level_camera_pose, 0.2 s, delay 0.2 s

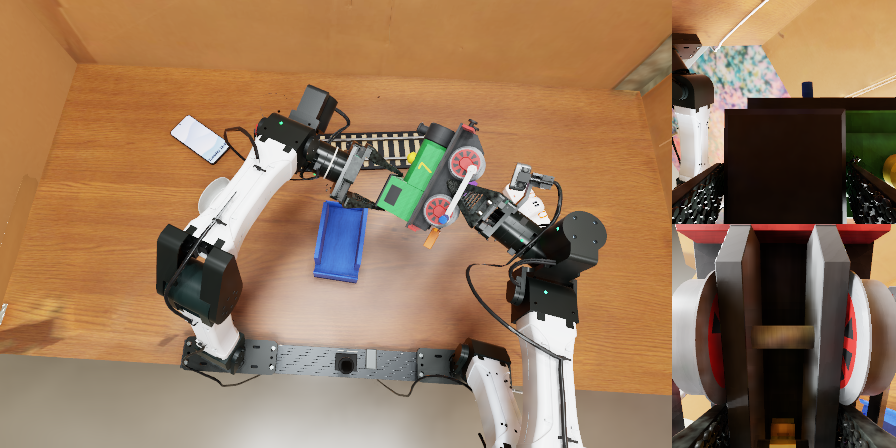R 205 576 251, -73 5 68, 39 85 36, 44. L 94 619 266, 91 23 -35, 42 -51 75, 62. Camera 901, 1 95 31, 100 -1 0
R551644313427505568539585536044 L524655317591523465542449575062

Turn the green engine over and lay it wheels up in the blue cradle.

R552644312428505569539585536028 L524655317591523465542449575044
